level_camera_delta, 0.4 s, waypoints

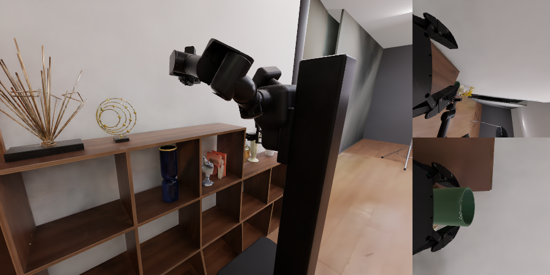R 257 329 1426, -83 4 56, 56 0 83, 96. L -36 -64 1041, 26 18 95, 96 0 -27, 105. Camera 614, 0 24 97, 100 0 0

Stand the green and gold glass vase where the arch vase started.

R499502499500500500509 L500500499500500500500
